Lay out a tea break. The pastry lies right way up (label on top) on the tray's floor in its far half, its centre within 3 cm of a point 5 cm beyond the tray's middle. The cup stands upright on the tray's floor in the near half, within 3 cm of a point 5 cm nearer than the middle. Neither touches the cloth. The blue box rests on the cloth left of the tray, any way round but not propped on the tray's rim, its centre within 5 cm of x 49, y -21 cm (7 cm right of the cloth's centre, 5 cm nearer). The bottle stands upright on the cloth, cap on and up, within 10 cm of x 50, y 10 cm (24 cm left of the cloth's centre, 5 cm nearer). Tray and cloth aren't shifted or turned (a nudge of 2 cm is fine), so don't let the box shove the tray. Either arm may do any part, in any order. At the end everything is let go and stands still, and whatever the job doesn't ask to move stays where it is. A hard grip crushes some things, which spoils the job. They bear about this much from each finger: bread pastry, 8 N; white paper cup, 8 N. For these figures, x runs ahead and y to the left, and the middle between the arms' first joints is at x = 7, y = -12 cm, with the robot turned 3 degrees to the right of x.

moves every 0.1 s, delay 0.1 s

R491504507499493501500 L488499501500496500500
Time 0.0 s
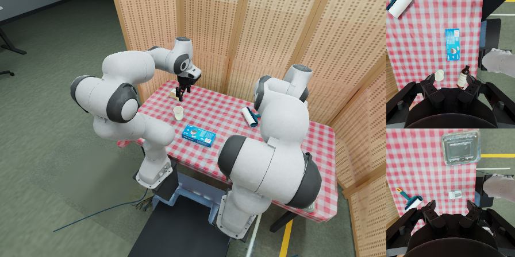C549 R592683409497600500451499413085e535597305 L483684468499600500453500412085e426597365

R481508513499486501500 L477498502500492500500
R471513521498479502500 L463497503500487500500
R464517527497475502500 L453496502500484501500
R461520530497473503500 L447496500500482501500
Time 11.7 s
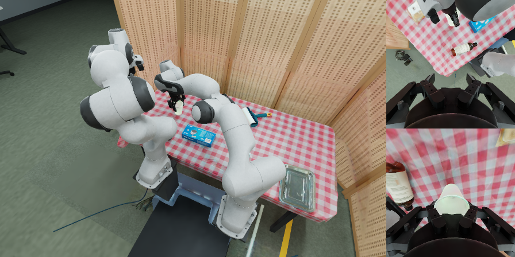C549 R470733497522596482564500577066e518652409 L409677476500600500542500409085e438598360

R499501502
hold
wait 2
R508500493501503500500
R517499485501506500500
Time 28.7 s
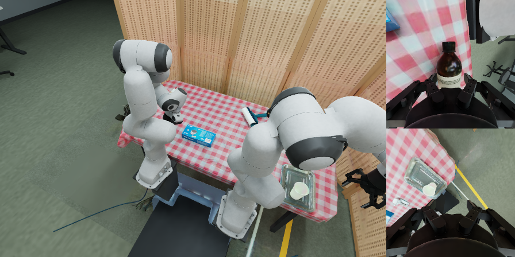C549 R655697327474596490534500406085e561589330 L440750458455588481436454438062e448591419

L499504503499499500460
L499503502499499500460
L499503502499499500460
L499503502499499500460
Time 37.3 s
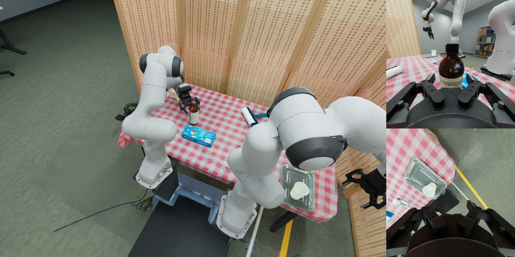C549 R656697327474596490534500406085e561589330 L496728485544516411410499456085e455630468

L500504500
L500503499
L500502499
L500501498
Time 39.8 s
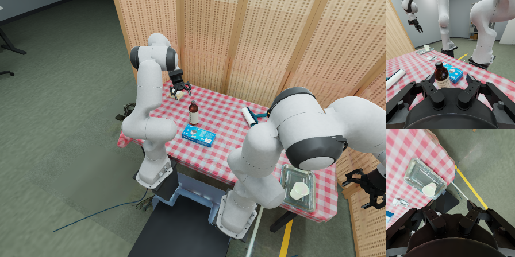C549 R656697327474596490534499406085e561589330 L478706495532544416405512470085e449612454

L489484452525514501500
L495490447524514501500
L502501447524515502500
L507509448524515502500
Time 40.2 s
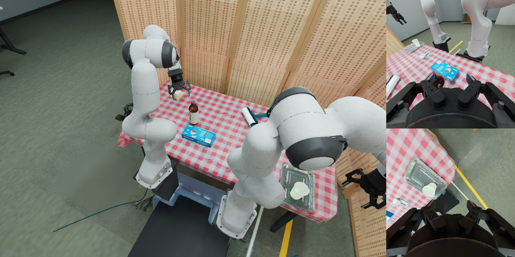C549 R656697327474596490534499406085e561589330 L477702483523563426403517485085e449598434

L512517453524515502500
L514522457524515501500
L514526463524515501500
L514528467524514501500
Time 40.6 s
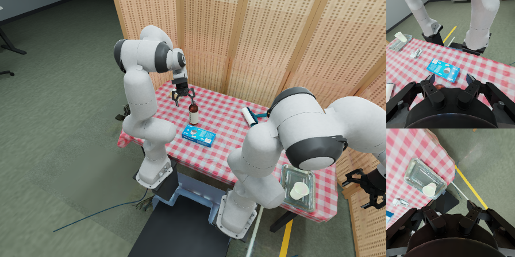C549 R656697327474596490534499406085e561589330 L484709471514579440402518501085e448591416

L514529471524514502500
L515530474523514502500
L516530477523514502500
L517530479523514502500
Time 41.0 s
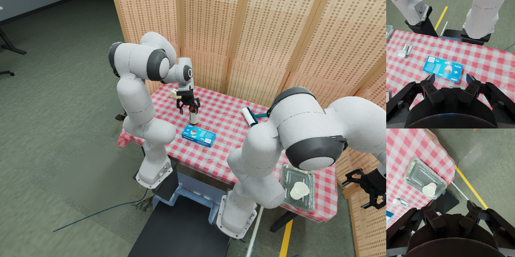C549 R656697327474596490534499406085e561589330 L490719463508591458402516516085e447589403

L519530480522513502500
L519529481521512502500
L514519487515509501500
L514517490514508501500
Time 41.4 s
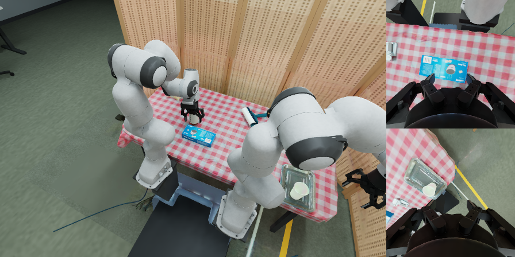C549 R656697327474596490534499406085e561589330 L495729456503597477405510530085e447588397

L514514493513507501500
L515514494512506501500
L514512493510506501500
L513510495508505501500
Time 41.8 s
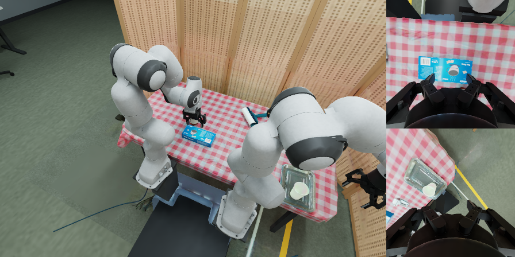C549 R656697327474596490534499406085e561589330 L497734454502599488407507536085e448589396

L513509496507504501500
L512508497506504502500
L513509497505504502500
L513509497504504501500
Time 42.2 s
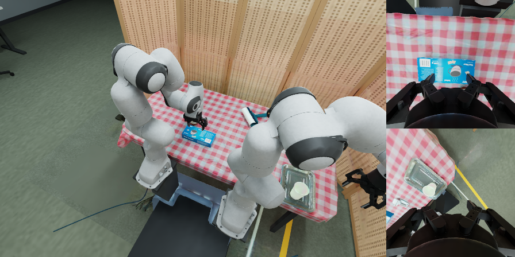C549 R656697327474596490534499406085e561589330 L499736453502600495408503539085e449589395

L514510497504504501500
L514510497503503501500
L512508498502502501500
L511506499
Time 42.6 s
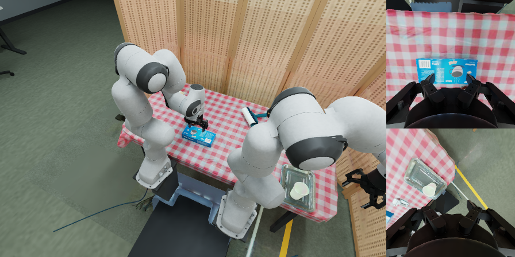C549 R656697327474596490534499406085e561589330 L500738452501600499409502541085e450589396

L510504500
L510503501
L510503500
L509502501
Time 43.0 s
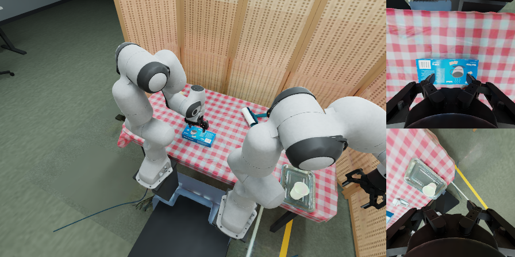C549 R656697327474596490534499406085e561589330 L500739451501600500409501542085e451589397

L508502501
L507501502
L504500501
L502500501
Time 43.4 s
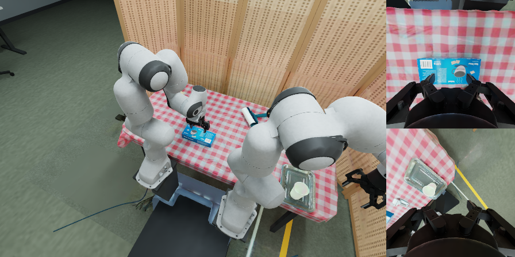C549 R656697327474596490534499406085e561589330 L502739452501600500409501542085e452589398

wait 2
L498499500
L498499500
L498499500
L498499500
L498499500
L498499500
L498499500
L499507500
L499515501
L500524501500501500500
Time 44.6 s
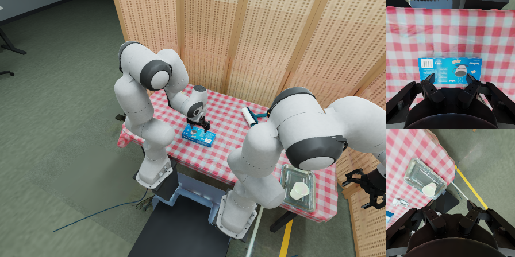C549 R656697327474596490534499406085e561589330 L503740452501600500409501542085e453589401

L501531502
L500532502
L501530501
L503525501
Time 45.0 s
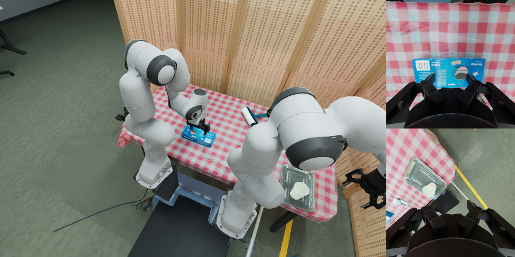C549 R656697327474596490534499406085e561589330 L502747452500600500410500544085e456590408

L504520502
L505516504
L504514505
L510513504
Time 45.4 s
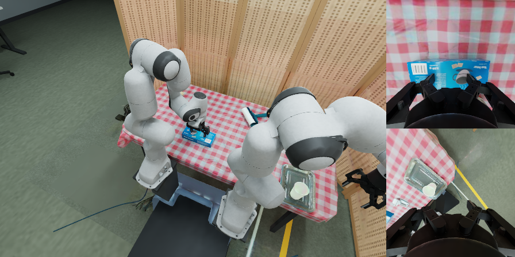C549 R656697327474596490534499406085e561589330 L502750451500600501410499544085e459592414

L516514502498497499500
L528514499498496499500
L538514496498495499500
L546514494498495499500
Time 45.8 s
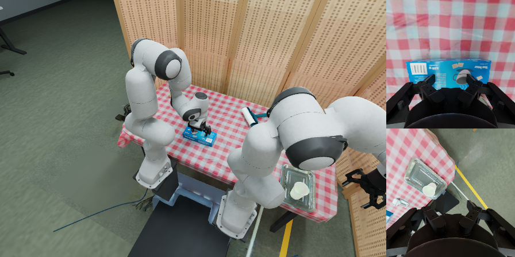C549 R656697327474596490534499406085e561589330 L506751452500600502409499541085e461593417

L550514492497495499500
L550514493497496500500
L550513494497496501500
L550513496497496501500
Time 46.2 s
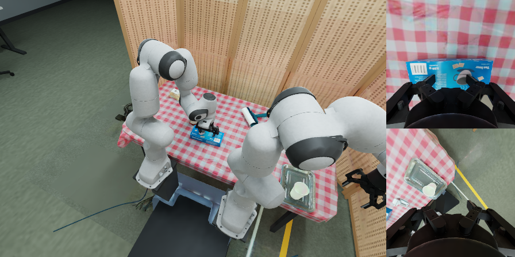C549 R656697327474596490534499406085e561589330 L520751451502600502407501537085e465595419

L550513497497497501500
L550513498497497501500
L550513499497498501500
L550514499497498501500
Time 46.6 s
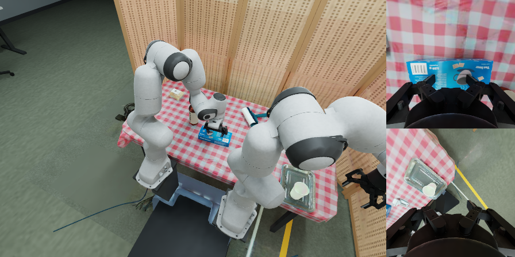C549 R656697327474596490534499406085e561589330 L533751450502600502406501534085e471597422

L550514499498498501500
L551514499498498501500
L551514499
L549513500
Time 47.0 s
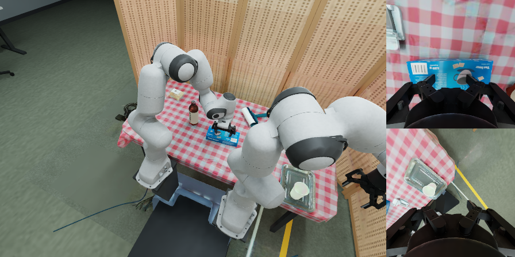C549 R656697327474596490534499406085e561589330 L546751450502600501406501533085e476600424

L546512501
L539512501
L533511501
L522512500
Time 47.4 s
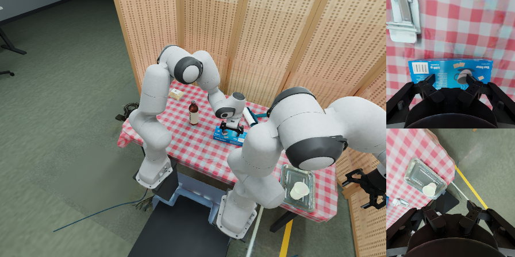C549 R656697327474596490534499406085e561589330 L557750451502600501405501533085e481603426

L514513500
L508505499
L506496499
L505485498
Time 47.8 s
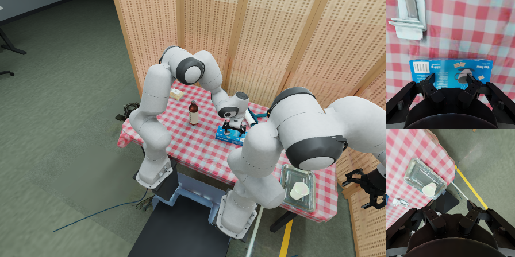C549 R656697327474596490534499406085e561589330 L560750451501600501405501533085e482604426

L504475498
L503466497
L501460497
L499469498
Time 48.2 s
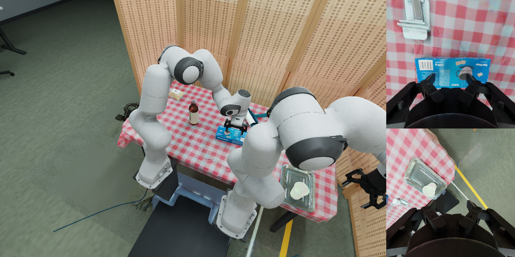C549 R656697327474596490534499406085e561589330 L561743451501600502405500532085e480602424

L497480498
L497490497
L496497496497501500500
L496499495496501500500
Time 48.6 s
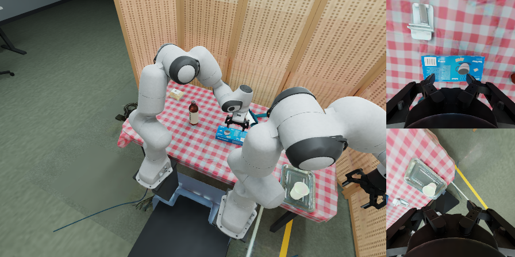C549 R656697327474596490534499406085e561589330 L562738452501600503405500532085e477600422

L496499495496501500500
L497499496
L497499498
L498499498
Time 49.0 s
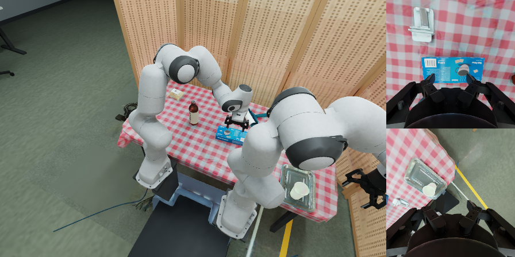C549 R656697327474596490534499406085e561589330 L561738451501600499405501532085e477600422

L499499499
hold
hold
hold
hold
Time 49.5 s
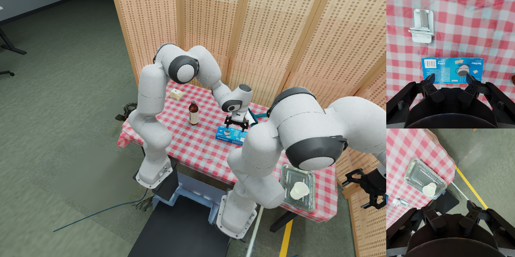C549 R656697327474596490534499406085e561589330 L561738450501600499405501533085e477600422

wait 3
L499501503500499500500e500501501
L497503510500497501500e500502506
L494505522500493502500e500505514
L490508537500489503500e499509524
L487512553499485504500e498514536
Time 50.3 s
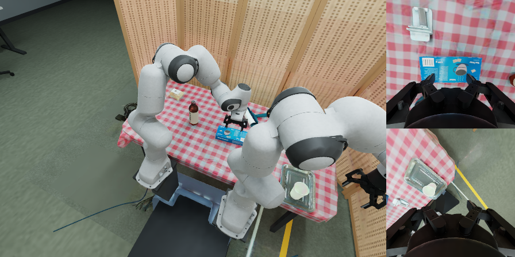C549 R656697327474596490534499406085e561589330 L558738454500600498404500528085e475600424

L485516567499482504500e496520547
L482519579499479504500e492526558
L477521589499475504500e486531566
L470521597498472503500e477535570
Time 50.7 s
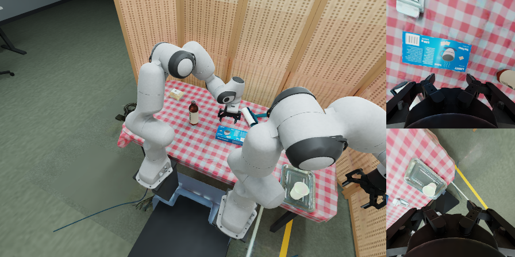C549 R656697327474596490534499406085e561589330 L549740474495600498401495510085e470603434

L462520604498469502500e466539572
L452517609499467500500e455541570
L442514612500465499500e444544566
L431511613500463498500e435545560
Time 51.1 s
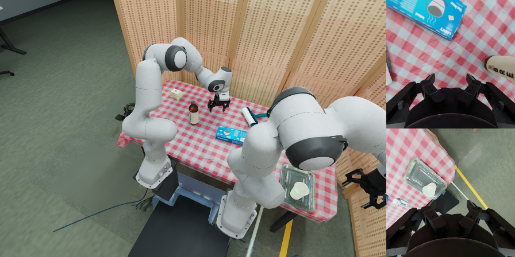C549 R656697327474596490534499406085e561589330 L531742505493600495403493479085e458610450

L421508611501462497500e428546551
L412505607502461497500e424547542
L406503599503461496500e422547533
L403501589504462496500e424546523
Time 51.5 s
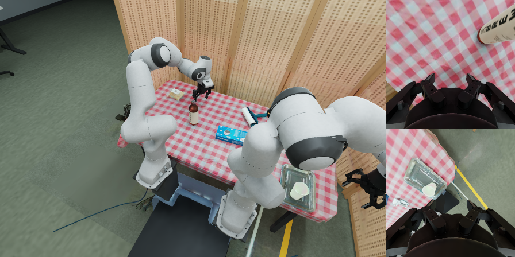C549 R656697327474596490534499406085e561589330 L501741535496600495417494445085e437618460

L403500578504464496500e429544515
L409500566504467497500e436541510
L420501553503471497500e446538506
L438503540503477497500e458533505
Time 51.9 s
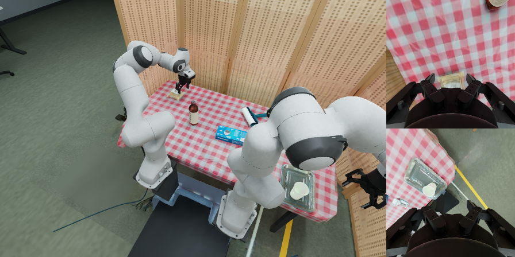C549 R656697327474596490534499406085e561589330 L469737555499600499439498421085e419625461

L462506529502483498500e472528505
L484509519502490499500e485523507
L499510513501494499500
L506510509501496500500
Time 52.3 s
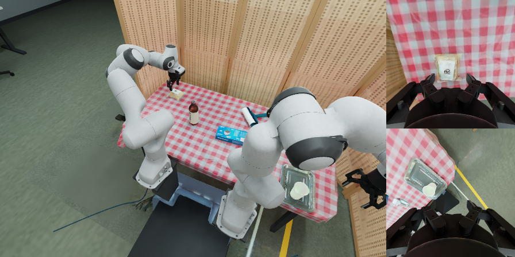C549 R656697327474596490534499406085e561589330 L459737560501600500448500414085e411628460

L505510508501497500500
L502510509501497501500
L500510509501497501500
L501510508
